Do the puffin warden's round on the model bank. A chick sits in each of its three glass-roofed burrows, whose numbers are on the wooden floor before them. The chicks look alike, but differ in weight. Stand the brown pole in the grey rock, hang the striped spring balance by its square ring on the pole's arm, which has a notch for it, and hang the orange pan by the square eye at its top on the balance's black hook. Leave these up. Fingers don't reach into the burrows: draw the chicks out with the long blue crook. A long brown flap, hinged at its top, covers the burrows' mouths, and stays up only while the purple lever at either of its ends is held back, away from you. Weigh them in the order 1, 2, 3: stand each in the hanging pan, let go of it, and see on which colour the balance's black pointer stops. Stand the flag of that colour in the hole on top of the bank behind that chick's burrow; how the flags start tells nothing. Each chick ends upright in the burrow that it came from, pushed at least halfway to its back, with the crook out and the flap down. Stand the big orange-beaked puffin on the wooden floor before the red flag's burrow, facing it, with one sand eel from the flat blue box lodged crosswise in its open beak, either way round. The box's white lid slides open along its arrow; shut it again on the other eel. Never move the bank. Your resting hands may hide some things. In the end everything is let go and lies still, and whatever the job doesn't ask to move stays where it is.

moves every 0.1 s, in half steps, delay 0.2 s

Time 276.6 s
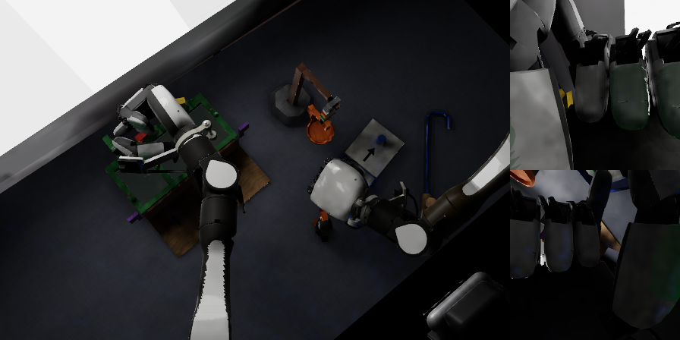C577 R545798305491600497577505437023 L442766323434575493483494598000

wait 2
R502506502
R500510500
R500514500
R500516498
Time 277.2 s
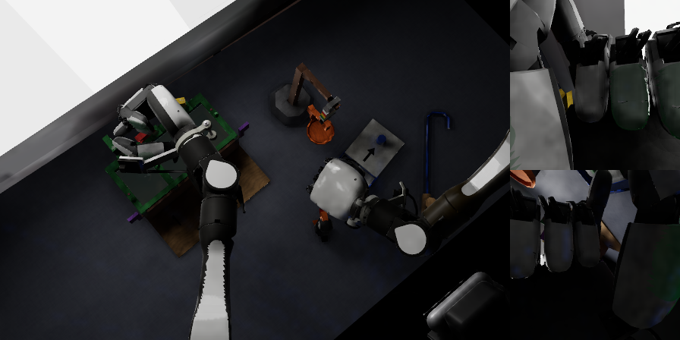C577 R545799305490599497577506437023 L442766323434575493483494598000

R503516497
R504518493
R500500500500500500500
hold
